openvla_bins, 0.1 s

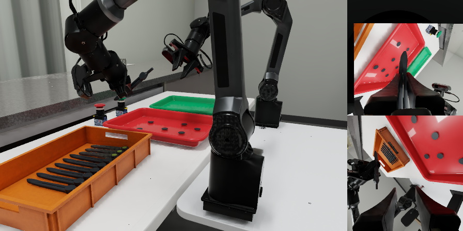R 19 -141 881, -34 77 -54, 69 60 40, 30. L -128 -71 746, 23 46 86, -33 -79 51, 12. Camera 293, 0 -96 -27

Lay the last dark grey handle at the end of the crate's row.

129 130 128 134 123 127 78 125 131 123 124 128 133 0
